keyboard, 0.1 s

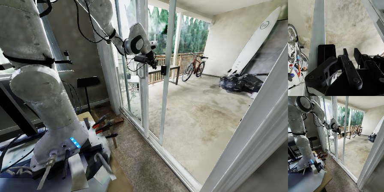R 87 140 820, 41 80 43, -64 -9 76, 22. Camera 437, -1 45 89, 100 3 0

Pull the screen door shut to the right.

> d6 f5 w4 x22
